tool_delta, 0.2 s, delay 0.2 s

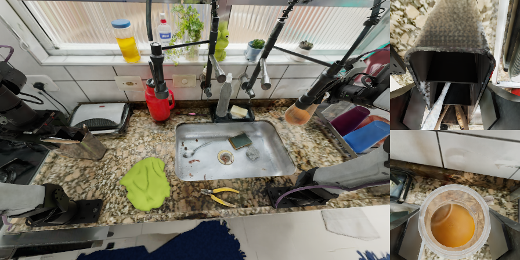R 533 357 484, -23 35 91, 97 0 25, 77. L -455 404 266, -3 100 -1, 9 1 100, 64. Camera 561, 3 79 61, 100 -3 0

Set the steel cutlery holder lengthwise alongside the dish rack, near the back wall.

R511478563518508495459 L500500500500500500459
